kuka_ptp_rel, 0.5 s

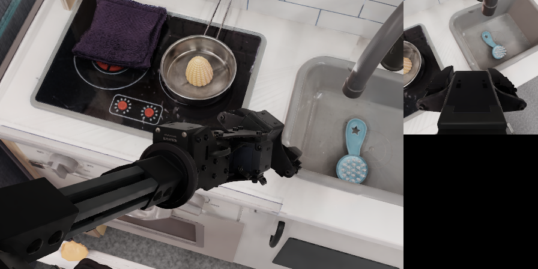R joints -23 -8 60 62 -1 -60, 243 -110 130, 56 -30 -78, -44 -90 3, 55. Camera -1 -104 659, 39 12 -91, 30 -95 0

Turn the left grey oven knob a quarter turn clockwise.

PTP_REL {A1 28.55, A2 -10.24, A3 10.92, A4 21.65, A5 -21.16, A6 -6.75}
GRIP(55.5)
